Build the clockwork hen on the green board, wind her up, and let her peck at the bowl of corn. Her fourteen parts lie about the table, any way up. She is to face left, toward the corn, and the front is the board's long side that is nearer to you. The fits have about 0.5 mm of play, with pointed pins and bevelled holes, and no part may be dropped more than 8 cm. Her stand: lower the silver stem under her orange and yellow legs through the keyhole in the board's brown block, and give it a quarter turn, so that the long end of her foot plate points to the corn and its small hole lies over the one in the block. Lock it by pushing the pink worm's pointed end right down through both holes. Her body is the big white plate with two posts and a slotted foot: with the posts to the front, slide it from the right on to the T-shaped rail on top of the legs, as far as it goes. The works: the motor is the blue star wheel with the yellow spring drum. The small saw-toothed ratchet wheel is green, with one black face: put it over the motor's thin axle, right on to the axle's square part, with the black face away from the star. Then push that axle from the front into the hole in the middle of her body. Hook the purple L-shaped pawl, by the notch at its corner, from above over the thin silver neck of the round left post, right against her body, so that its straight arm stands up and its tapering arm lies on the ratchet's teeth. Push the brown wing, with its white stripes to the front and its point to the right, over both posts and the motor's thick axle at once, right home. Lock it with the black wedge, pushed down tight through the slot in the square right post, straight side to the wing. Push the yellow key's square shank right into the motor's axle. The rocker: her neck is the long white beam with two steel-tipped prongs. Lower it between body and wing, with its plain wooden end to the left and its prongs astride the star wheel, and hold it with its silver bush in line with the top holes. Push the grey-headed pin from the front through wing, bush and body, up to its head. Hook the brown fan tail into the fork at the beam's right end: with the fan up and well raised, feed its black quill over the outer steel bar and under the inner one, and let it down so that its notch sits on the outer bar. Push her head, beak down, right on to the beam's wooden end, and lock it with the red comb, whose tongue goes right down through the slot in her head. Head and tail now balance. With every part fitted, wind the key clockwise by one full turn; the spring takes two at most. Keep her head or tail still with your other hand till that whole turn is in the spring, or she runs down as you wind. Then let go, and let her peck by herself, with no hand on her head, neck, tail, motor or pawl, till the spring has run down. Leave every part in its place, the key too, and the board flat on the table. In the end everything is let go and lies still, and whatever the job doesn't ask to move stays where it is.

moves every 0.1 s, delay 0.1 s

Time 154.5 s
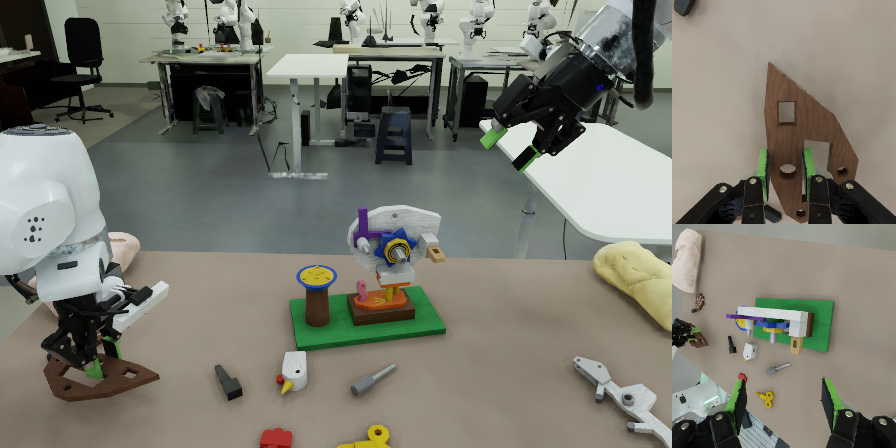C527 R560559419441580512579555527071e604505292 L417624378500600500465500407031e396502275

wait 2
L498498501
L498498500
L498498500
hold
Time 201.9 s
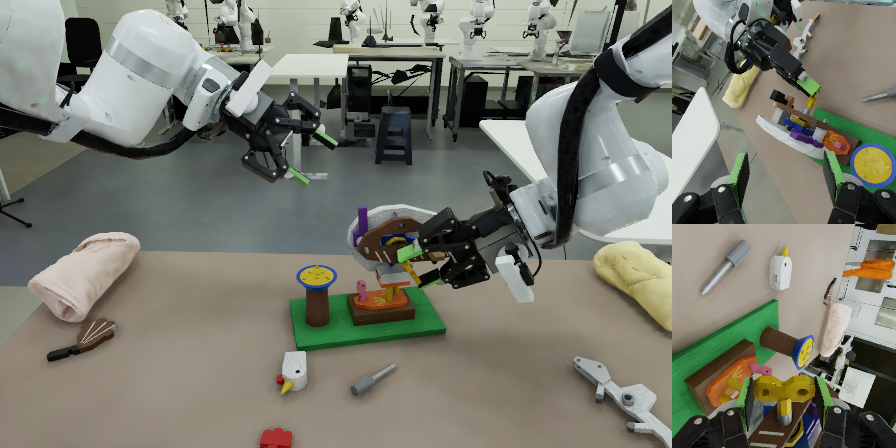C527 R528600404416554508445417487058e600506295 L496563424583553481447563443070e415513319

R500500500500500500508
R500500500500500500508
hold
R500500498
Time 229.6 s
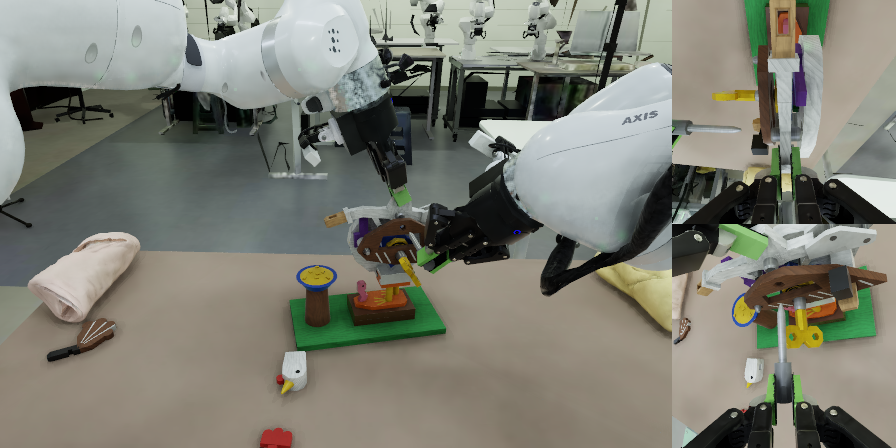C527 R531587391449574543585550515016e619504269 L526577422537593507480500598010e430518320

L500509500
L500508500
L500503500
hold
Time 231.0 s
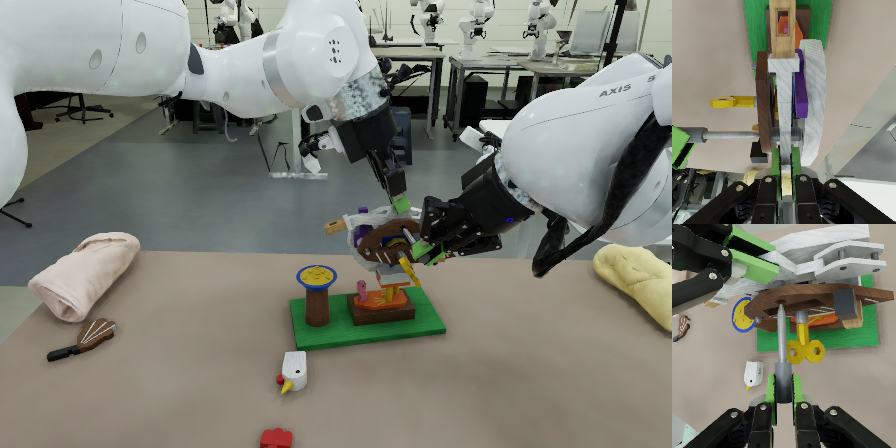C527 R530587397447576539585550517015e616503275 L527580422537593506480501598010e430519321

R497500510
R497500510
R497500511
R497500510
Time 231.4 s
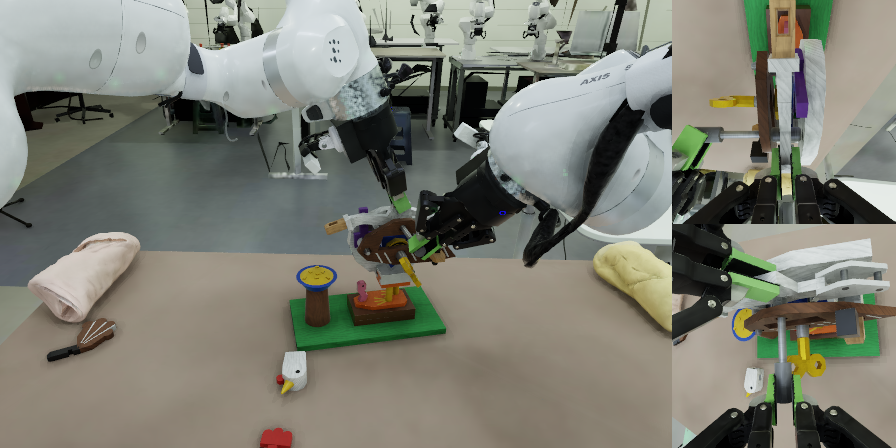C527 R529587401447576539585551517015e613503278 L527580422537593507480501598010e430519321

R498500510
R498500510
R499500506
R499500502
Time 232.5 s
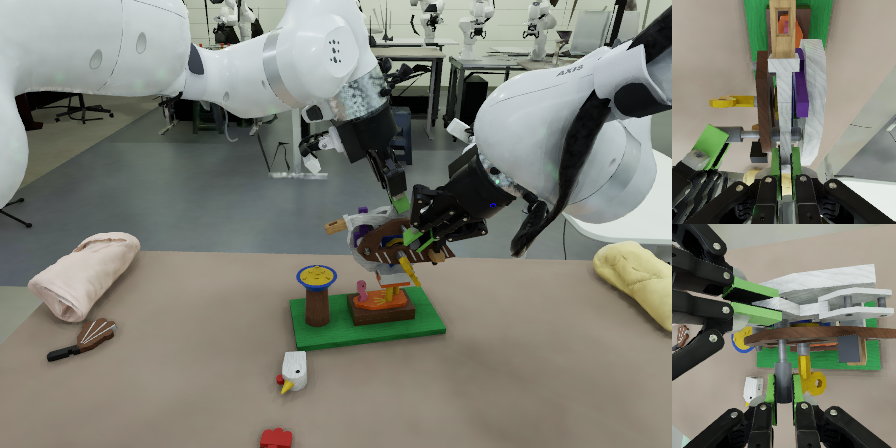C527 R528587407448576539585550518015e609503282 L527580422537593506480501598010e430519321

R498500513500500499490
R498500511
R499500507
R500500503
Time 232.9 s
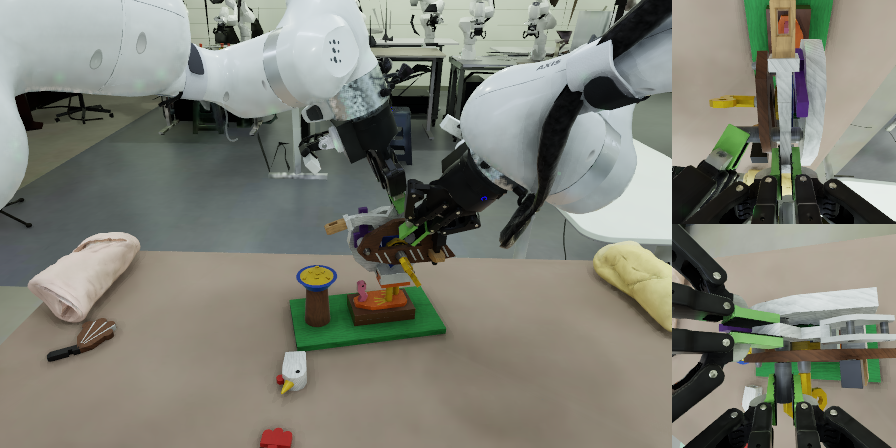C527 R527587411448576539585549518015e606503285 L527580422537593506480501598010e430519321

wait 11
L500500500
L499500500
L499500500500500500514
L499500500500500500507
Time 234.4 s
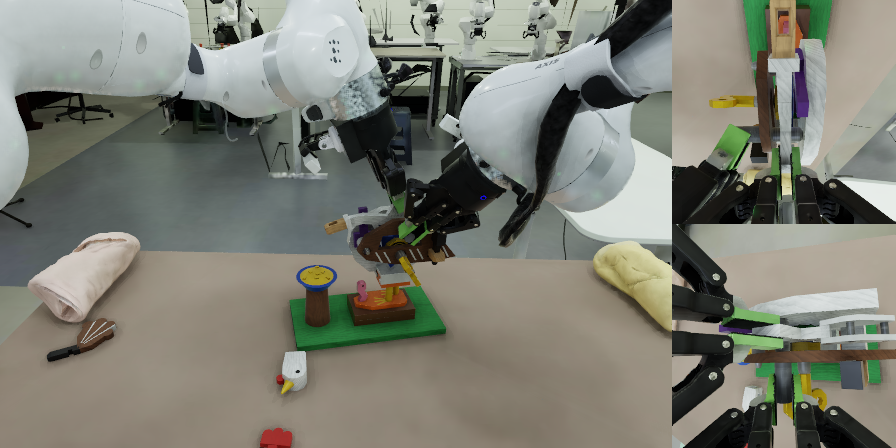C527 R527587411448576539585549518015e605503285 L527580422537593507480501598010e430519321

L499500500500500500507
L498500503
L499501502
L499501502
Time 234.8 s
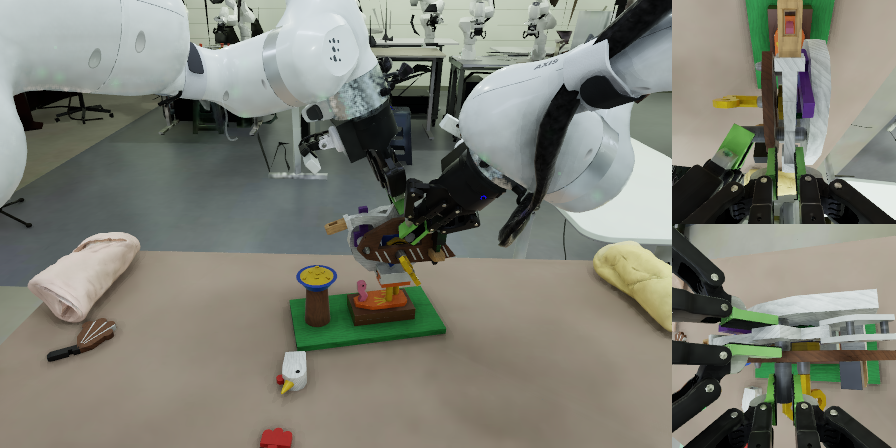C527 R527587412448576539586549518015e605504285 L527580422537593506480502598017e430519321

L499500502
hold
hold
hold
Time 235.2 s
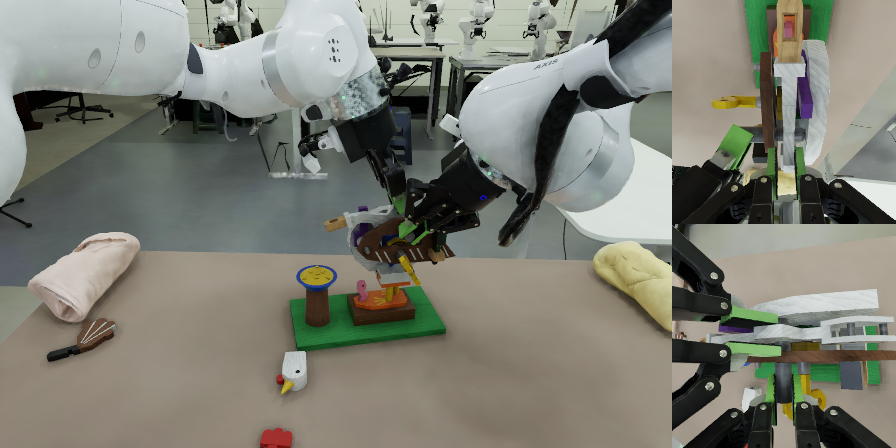C527 R527587412448576539586549518015e605504285 L526580422537593506480501598017e430518320

hold
L497492500
L494484499
L479479495499499501512
L467481493499498502512
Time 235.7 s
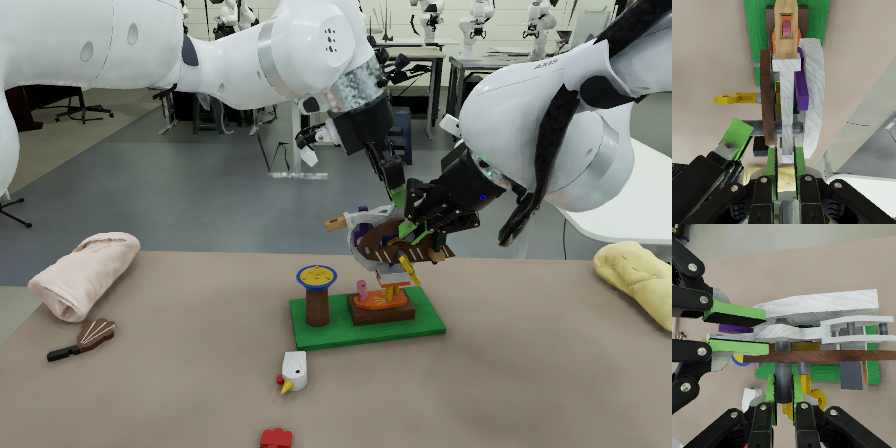C527 R527587412448576539586549518015e605504285 L524576422537593507480501598018e428517319

L450495490498498504510
R500500498 L441506487498498505500
R500500498500500500514 L437514486498497504500
R500500498500500500508 L439512486499497504500
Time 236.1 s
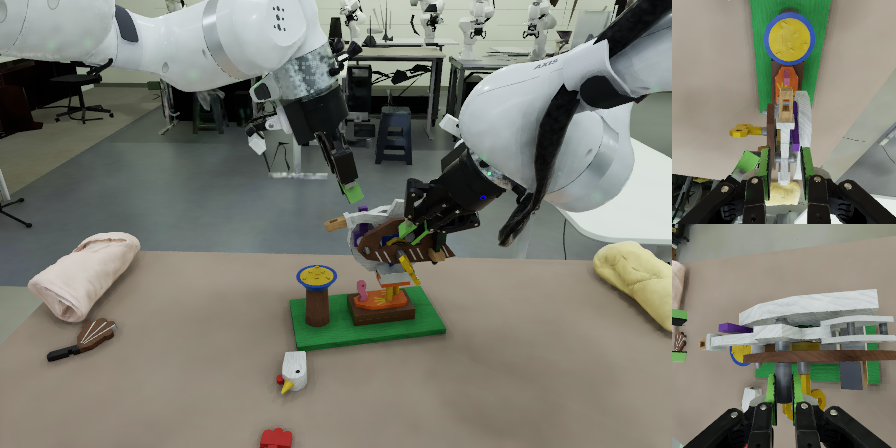C527 R527587412448576539586549518015e605503285 L503574418532595505476502597029e420510311

R505493495500500500508 L440513485499497504500
R510485491 L440514487499497505500
R513473477498493504525 L440517487498497504500
R514468467497486508527 L441517487498497504500
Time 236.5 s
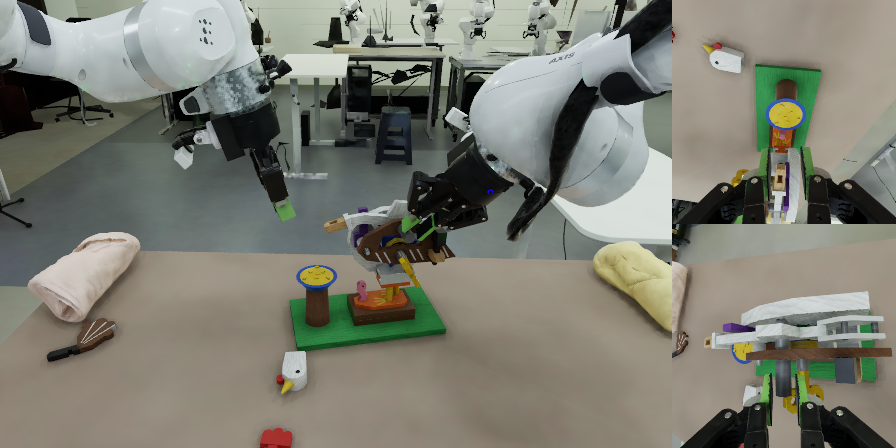C527 R529583409448576539585549519024e609503282 L477580413525597505471503596030e409505301

R511468457496477514525 L441518488499497504500
R506473452496471518515 L441518488499497505500
R502480453496471520506 L442520487499497505500
R504484458497473520500 L443521488499497505500
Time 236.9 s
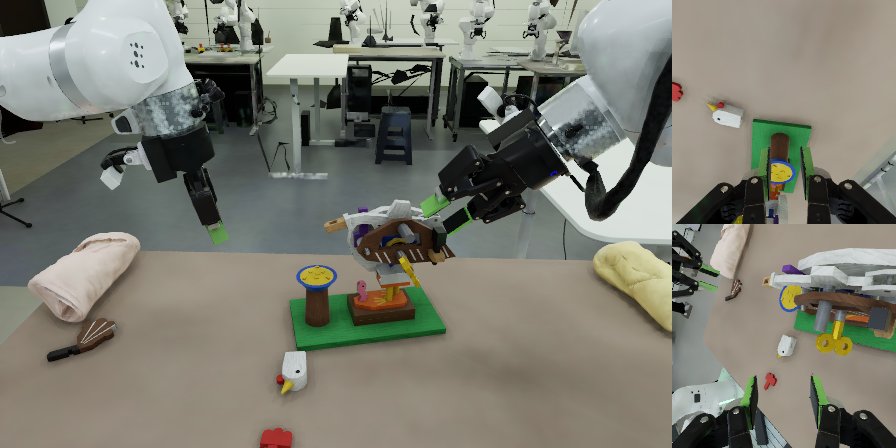C527 R533570391424564513563566541051e624505275 L452587408518598503467503594030e402503293

R502491468498481515500 L443522488500497504500
R501494479499487511500 L443522488499497504500
R498497489500494505500 L443523488499497504500
R499499496 L444524489499498505500
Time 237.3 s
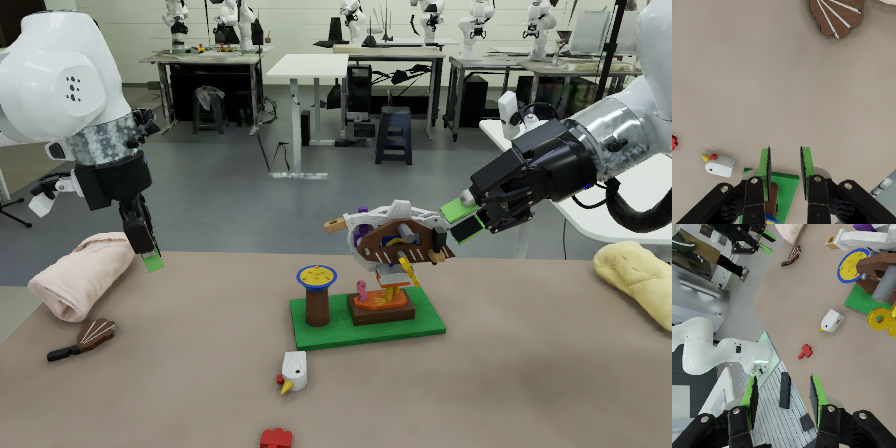C527 R534567380413548491537577553050e630507276 L427597403512599502462503592030e397502287

L445526489500498505500
L444527488500497504500
L445527488500497504500
L445527489499497504500
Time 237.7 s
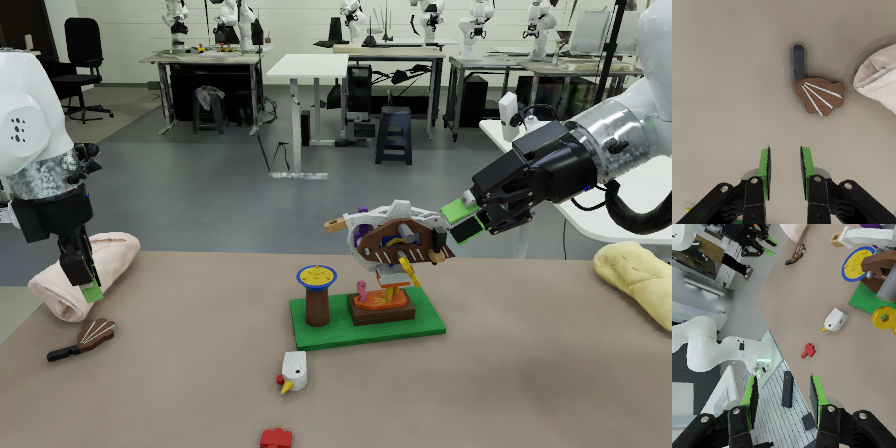C527 R535567379412547490536577553050e630507277 L403608398505600501458501591030e394502285

L459533493499498504500
L470540496500499503500
L488537499
L496527500
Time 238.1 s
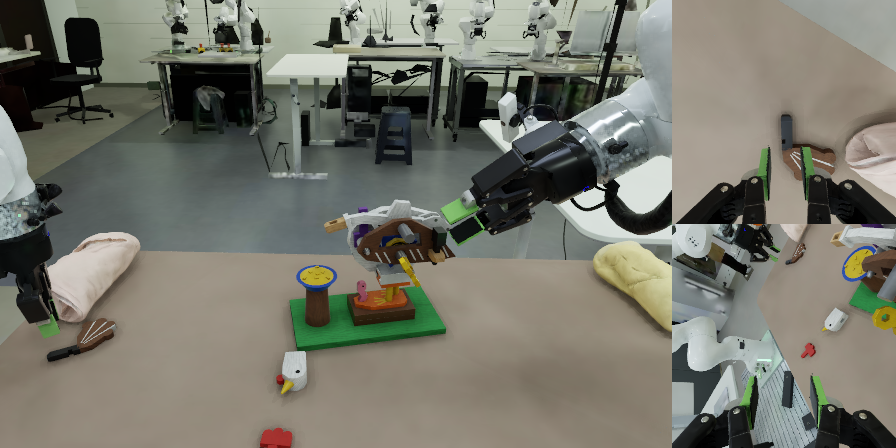C527 R534567379412547490536577553050e630507277 L387622395501600500455500590030e394502288

L502510502
L501502502
hold
hold
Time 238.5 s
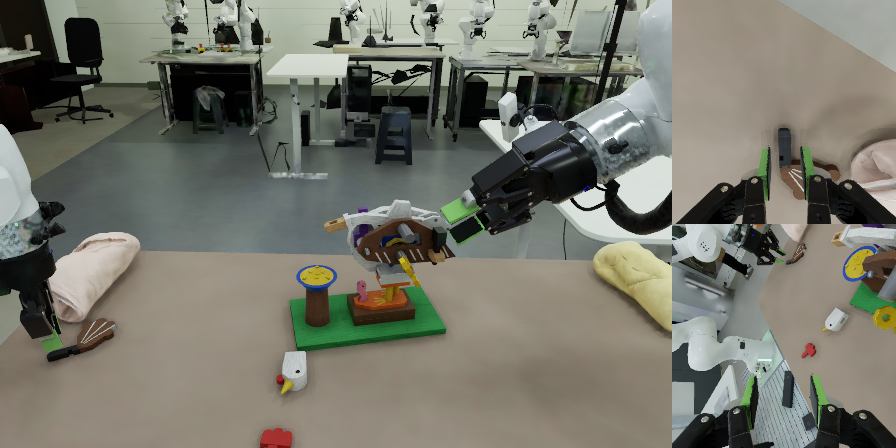C527 R534567379412547490536577553050e630507277 L387627395500600501456499590030e395503292

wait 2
L501507499
L502514499
L502518500
L501516502
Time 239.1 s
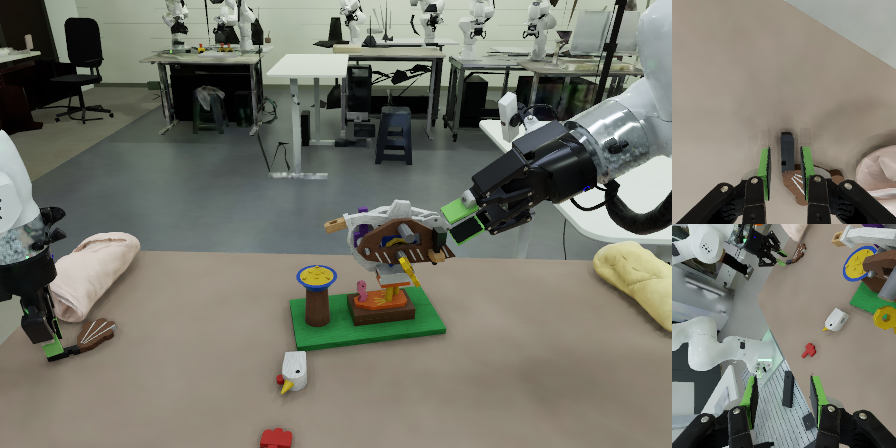C527 R534567379412547490536577553050e630507277 L387630395501600500455500590030e395503293

L500511501
L500508501
L500505501
L500502501
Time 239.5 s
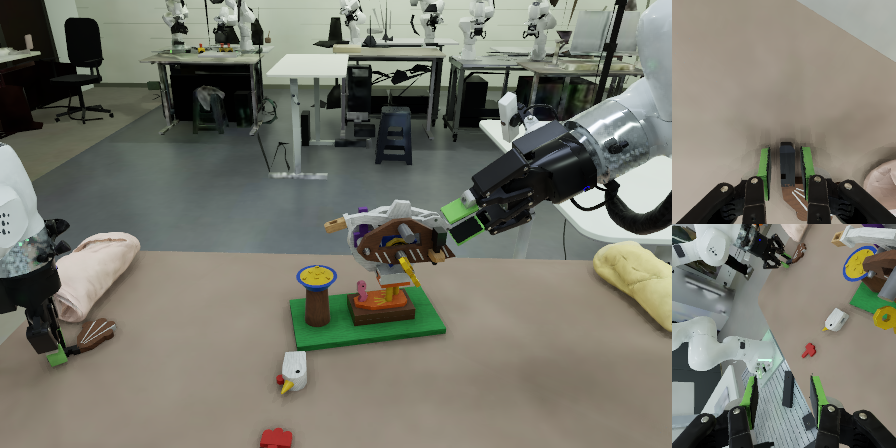C527 R534567379412547490536577553050e630507277 L387634395501600500455500590030e396503296

L500501501499500500470
L500501501499500500470
L500500501500500500473
L501500501500500500482
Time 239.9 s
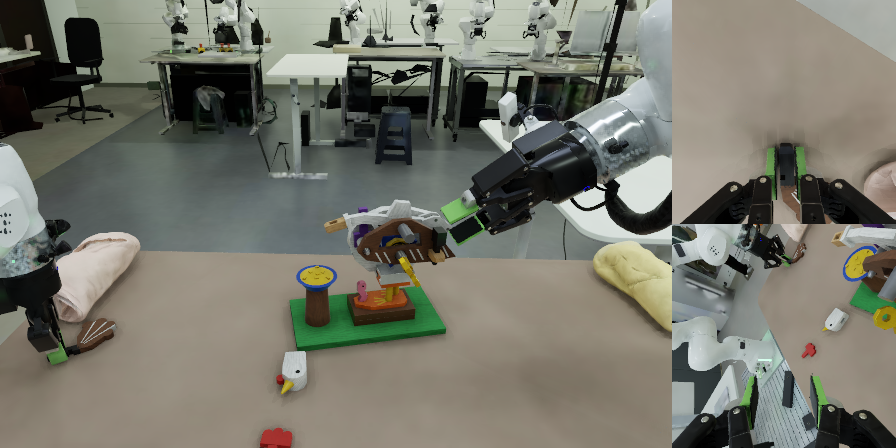C527 R534567379412547490536577553050e630507277 L387635395501600500455500590016e396503297

L501500500500500500486
L501500499500500500486
L500500499500499500486
L500500499
L500500500
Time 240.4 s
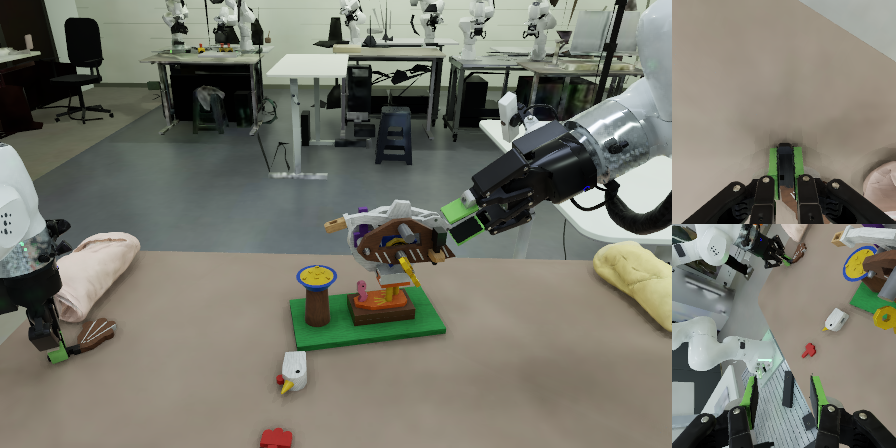C527 R534567379412547490536577553050e630507277 L387635395501600500455500589014e396503296

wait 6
L500488500
L500475500
L499467500
L498469499
